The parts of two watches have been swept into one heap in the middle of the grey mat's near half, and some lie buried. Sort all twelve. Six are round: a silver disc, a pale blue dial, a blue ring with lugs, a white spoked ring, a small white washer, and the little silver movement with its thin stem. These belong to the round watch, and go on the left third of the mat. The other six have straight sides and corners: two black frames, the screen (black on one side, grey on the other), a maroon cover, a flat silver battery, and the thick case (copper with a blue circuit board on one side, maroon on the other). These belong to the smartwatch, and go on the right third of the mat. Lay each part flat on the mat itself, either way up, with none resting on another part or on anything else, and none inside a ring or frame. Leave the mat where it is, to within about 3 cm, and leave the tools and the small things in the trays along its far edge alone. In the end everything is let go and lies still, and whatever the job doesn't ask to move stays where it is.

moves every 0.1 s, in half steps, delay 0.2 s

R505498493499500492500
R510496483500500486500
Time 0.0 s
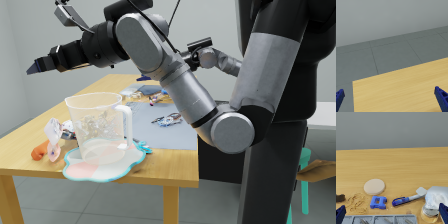C520 R472553507403524507508502600104e603547500 L427526405410527534536502593103e535549367

R517480462500498472500
R525478445498496457500e402508540
R528460429498494451500e343500546
R532462424499494445500
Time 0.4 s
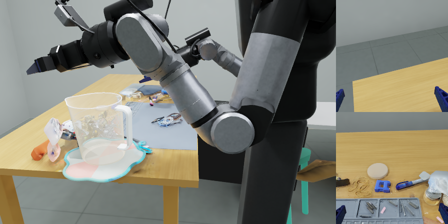C520 R475554503410542507509502600104e595548502 L427526405410527534536502593103e535549367

R534460414500494441500e262350664
R534458408498492437500e260248698
R550468430508504426483e270182653
R556464445510518421483e295210552
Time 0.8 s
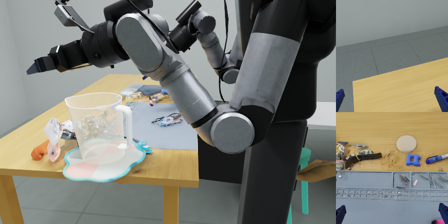C520 R480548484427569497502507600104e563539514 L427526405410527534536502593103e535549367

R553456447510530421471e334258472
R541448431507530428479e373320421
R525452419504522442473e412384406
R517466419498516453483
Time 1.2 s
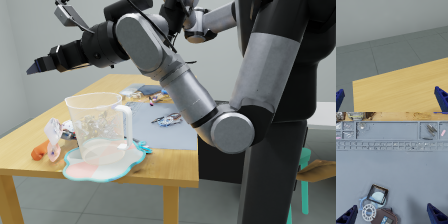C520 R490544468468595499510504599073e531500524 L427526405410527534536502593103e535549367

R511482445498512469486
R504488466498508482493
R502496486499504492500e495474489
Re500480500
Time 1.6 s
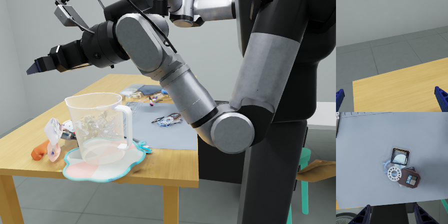C520 R494538453497600500520500598048e519485508 L427526405410527534536502593103e535549367

hold
hold
hold
R499524504500504500500
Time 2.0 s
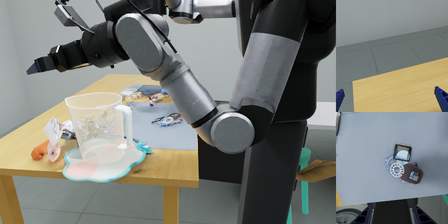C520 R494537452500600500522500598046e519483507 L427526405410527534536502593103e535549367

R499550510500508500500
R501588520500516498500
R501612524500520498500e516528532
R503618525500520498500e516526528
R501612526502520498500
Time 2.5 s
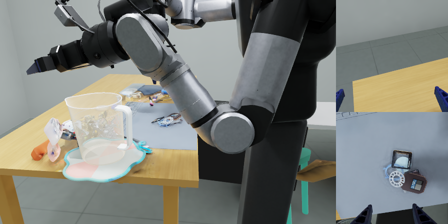C520 R493550454499600499530501596046e520488510 L427526405410527534536502593103e535549367

R504582519502514498500
R504554513500510498500
R501524504
R503510504
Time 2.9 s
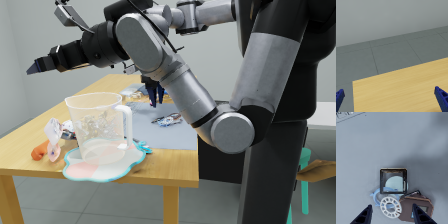C520 R493570458500600500541500591046e523495514 L427526405410527534536502593103e535549367

hold
hold
R500520500
R500538502
R504546503
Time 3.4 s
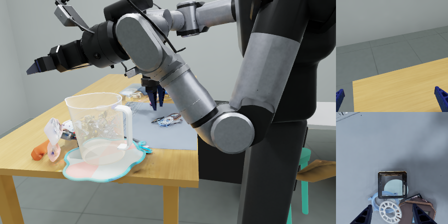C520 R493572459500600500542500591046e523496515 L427526405410527534536502593103e535549367

R502544500
R502532500
R502522500
R500512500
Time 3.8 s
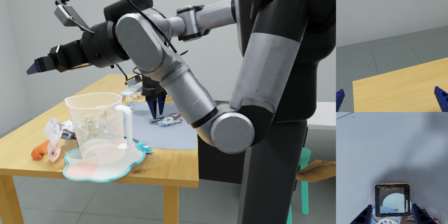C520 R493580459500600500542500591046e524500514 L427526405410527534536502593103e535549367

R502508498
R500504500500500500484
R500504500500500500484
R500502500500500500491
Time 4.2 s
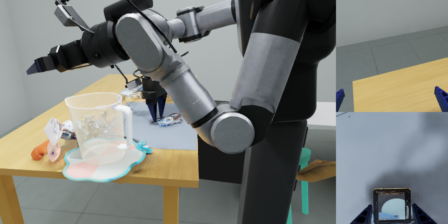C520 R493582459500600500542500591046e524501514 L427526405410527534536502593103e535549367

R500502500500500500492
R500502500500500500492
hold
R500494500
R500488500
R511458511
R521430521
R525444527
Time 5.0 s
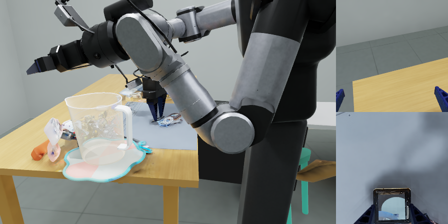C520 R494581460500600500542500591039e525500515 L427526405410527534536502593103e535549367

R531472528
R522490519
R509496505
R502496498
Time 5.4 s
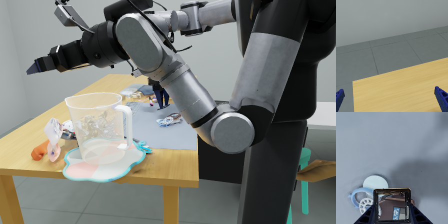C520 R499572465500600500542500591039e527496521 L427526405410527534536502593103e535549367

hold
hold
R513498512500492500490
R525498523500484500490
R546502546500470500490
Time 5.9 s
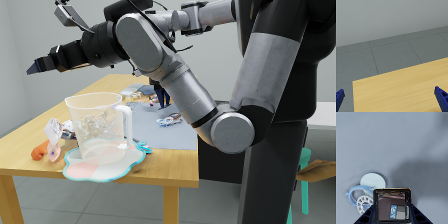C520 R500572466500600500541500591039e529495523 L427526405410527534536502593103e535549367

R565502561500458500490
R574504568500454498490
R574506568500452498490
R559524554500464500490
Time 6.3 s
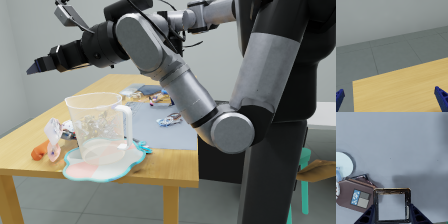C520 R510572476500600500517500598039e536493532 L427526405410527534536502593103e535549367

R547544539500474500490
R530548520500486498490
R513544508
R504530501
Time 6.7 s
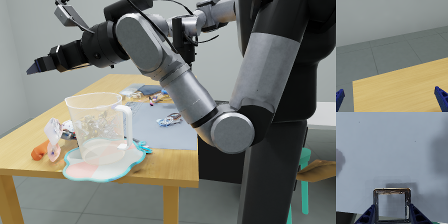C520 R520577486499600500494500600039e546492540 L427526405410527534536502593103e535549367

R504520501
R500510500500500500514
R500508498500500500510
R500504498500500500505
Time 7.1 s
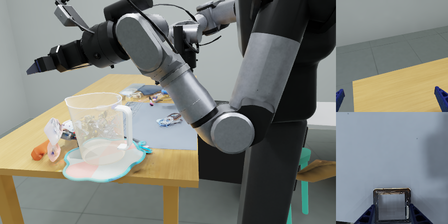C520 R522583487500600500492500600041e548495540 L427526405410527534536502593103e535549367

hold
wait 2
R500482500
R500462500
R479448473502486502500
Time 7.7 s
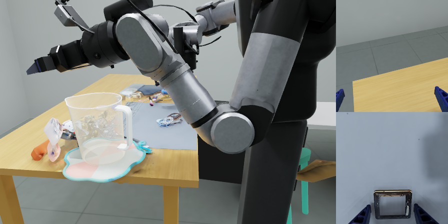C520 R522583487500600500492500600049e547495540 L427526405410527534536502593103e535549367

R463446443502474502500
R445468410501462504500
R437492397505456505500
R439502395506454503500
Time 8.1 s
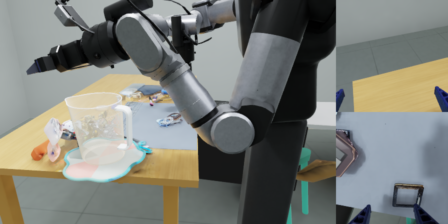C520 R518574478500600501479499598049e539493534 L427526405410527534536502593103e535549367

R438500401506456501500
R455500431504470501500
R472500456504482503500
R486500482502492500500
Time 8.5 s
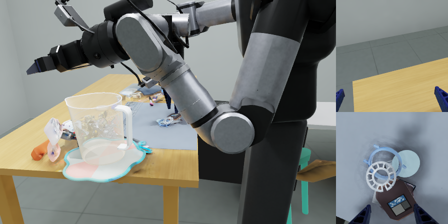C520 R506574457498600503449496586049e523496514 L427526405410527534536502593103e535549367

R495498495
hold
hold
hold
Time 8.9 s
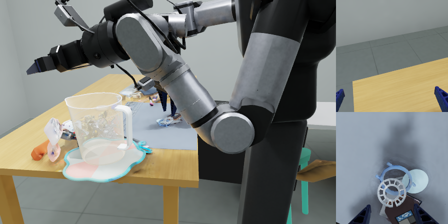C520 R503575453497600504445495583049e520496508 L427526405410527534536502593103e535549367

R500516502
R500534502
R502534502
R502524500
R500514500
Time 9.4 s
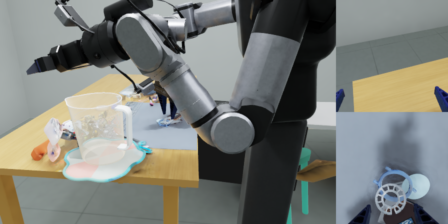C520 R503578453497600504445495583049e521498508 L427526405410527534536502593103e535549367

R502510500
R500504498502500500477e497490496
R502502498502500500477e497488496
R500500500500500502489
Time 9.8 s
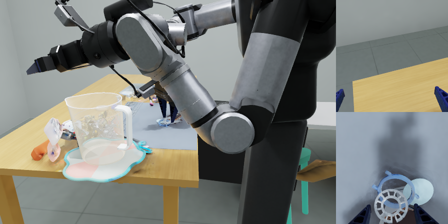C520 R503581454497600504445495583044e521499508 L427526405410527534536502593103e535549367

R502502500500500500491
R500502502500500500491
R500500500500500500491
R500492500
